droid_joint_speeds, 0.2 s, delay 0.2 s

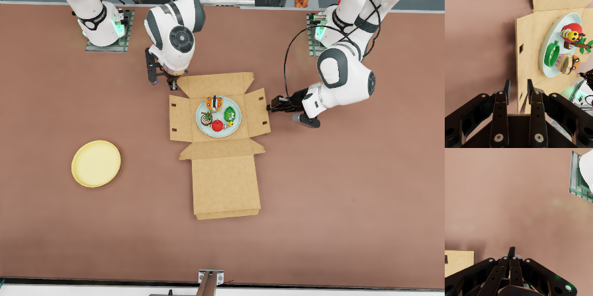R joints 107 30 -54 -130 28 122 110, 257 -199 52, -24 -31 -92, -94 -15 29, 1. L joints -17 16 -7 -139 -72 139 37, 385 212 67, -15 -65 -74, 7 -76 65, 30. Camera 838 29 927, -32 -1 -95, -2 100 0

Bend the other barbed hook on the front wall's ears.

[0.03, 0.01, 0.00, 0.02, -0.01, 0.01, 0.04, 1.00, 0.00, 0.00, 0.00, 0.00, 0.00, 0.00, 0.00, 0.66]
